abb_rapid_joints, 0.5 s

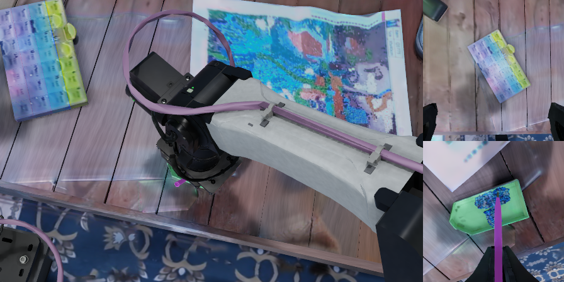R joints 61 116 83 -57 0 90, 180 17 68, -1 0 -100, -49 -87 0, 6. L joints 13 75 91 -80 6 10, 276 353 317, 45 -1 -89, 1 -100 2, 90. Camera -5 5 717, 34 0 -94, 21 -97 8
T_ROB_R: MoveAbsJ [60.9,115.7,83.0,-57.1,-0.4,90.2], vmax, fine, tool0;
T_ROB_R: g_MoveTo 5.7;
T_ROB_L: MoveAbsJ [12.6,75.4,91.2,-79.7,6.5,10.4], vmax, fine, tool0;
T_ROB_L: g_MoveTo 89.6;

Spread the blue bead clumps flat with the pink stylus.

T_ROB_R: MoveAbsJ [61.1,116.3,83.3,-57.0,-0.3,90.4], vmax, fine, tool0;
T_ROB_R: g_MoveTo 0.0;
